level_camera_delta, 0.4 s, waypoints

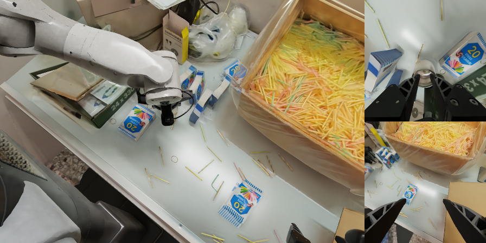R 246 537 -1, 11 83 54, 97 4 -25, 82. L -48 709 370, -3 97 26, -99 0 -12, 24. Camera 776, 0 92 40, 100 0 0

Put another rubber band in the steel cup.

L513493414484506499499
